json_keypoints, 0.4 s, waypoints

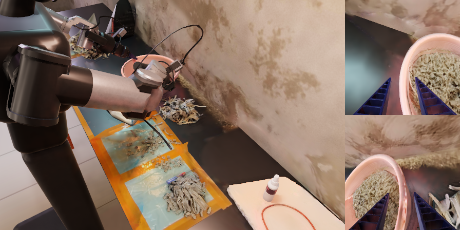R 540 140 96, 67 49 -55, 18 -83 -53, 46. L 483 415 99, 78 0 -62, 20 -95 25, 46. Camera -16 -743 839, 40 61 -68, 84 -54 0
{"right": {"points": [458.9, 80.8, 162.1, 533.7, 167.5, 113.1, 545.4, 112.2, 78.2]}, "left": {"points": [388.6, 415.3, 173.6, 489.1, 383.7, 107.2, 476.0, 446.7, 90.6]}}

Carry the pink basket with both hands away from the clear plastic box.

{"right": {"points": [465.9, 85.0, 150.9, 541.1, 171.1, 101.9, 552.9, 116.3, 67.6]}, "left": {"points": [396.8, 412.7, 160.0, 497.4, 381.1, 94.0, 484.1, 443.3, 76.8]}}
